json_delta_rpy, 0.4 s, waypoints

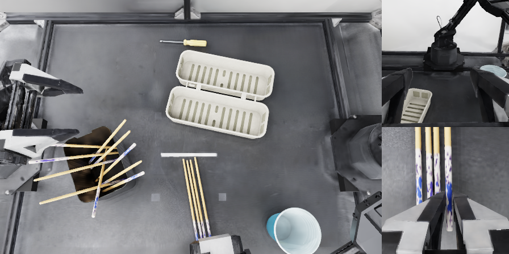R -206 -54 24, 51 9 -85, 18 -98 1, 5. L 7 168 334, 2 -100 4, -100 -2 2, 57. Camera -123 -4 691, 28 0 -96, 0 -100 0

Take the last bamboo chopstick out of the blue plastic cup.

{"right": {"position": {"x": 0.0, "y": 1.1, "z": 2.8}, "rotation": {"roll": 0.5, "pitch": 0.3, "yaw": -0.1}, "grip": 0.00}, "left": {"position": {"x": 0.0, "y": 0.0, "z": 0.2}, "rotation": {"roll": -0.1, "pitch": 0.1, "yaw": 0.0}}}
